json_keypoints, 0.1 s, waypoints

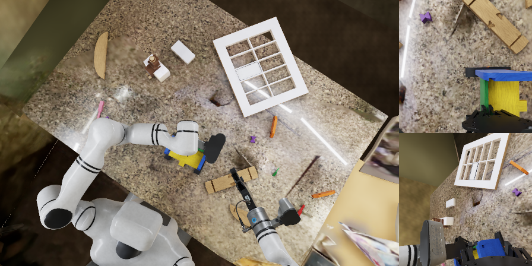R 319 -187 247, 50 60 -63, -18 -63 -75, 61. L 343 4 106, 0 0 -100, -100 -5 0, 7. Camera 292 -54 1163, 10 5 -99, 48 -88 1
{"right": {"points": [259.3, -259.4, 321.7, 326.5, -161.7, 277.2, 311.8, -213.0, 216.2]}, "left": {"points": [342.9, 4.3, 225.7, 329.0, 3.3, 105.7, 356.3, 4.6, 105.6]}}

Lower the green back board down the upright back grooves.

{"right": {"points": [259.0, -260.4, 320.7, 326.3, -162.4, 276.5, 311.4, -214.2, 214.8]}, "left": {"points": [342.9, 5.0, 217.9, 332.7, 3.3, 97.9, 352.6, 4.3, 97.8]}}
